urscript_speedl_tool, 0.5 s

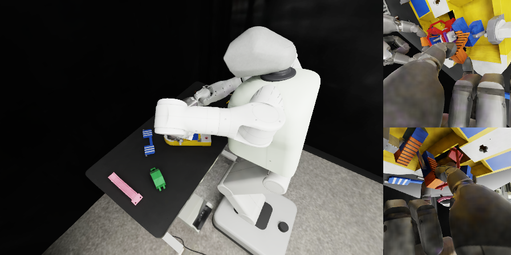R -60 849 853, -35 90 -25, 93 36 0, 18, tips -43 -82 195, -42 -109 196, -24 -79 96, -4 -83 91, 16 -88 80. L -81 830 723, 30 81 51, -91 41 -12, 18, tips -42 81 195, -42 108 195, -25 76 100, -5 79 94, 14 83 85. Camera 935, 0 74 67, 100 0 0

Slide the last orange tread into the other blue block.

speedl(in_tool([0.000, 0.000, 0.000, 0.00, 0.00, 0.00]), a=5) # right
rq_move(238) # right
set_thumb([0.000, 0.000, 0.000]) # right
set_index([0.000, 0.000, 0.000]) # right
set_middle([0.000, 0.000, 0.000]) # right
set_ring([0.000, 0.000, 0.000]) # right
set_little([0.000, 0.000, 0.000]) # right
speedl(in_tool([0.002, -0.008, 0.002, -0.23, -0.04, 0.11]), a=5) # left
rq_move(255) # left
set_thumb([0.000, 0.000, 0.000]) # left
set_index([0.000, 0.000, 0.000]) # left
set_middle([0.000, 0.000, 0.000]) # left
set_ring([0.000, 0.000, 0.000]) # left
set_little([0.000, 0.000, 0.000]) # left
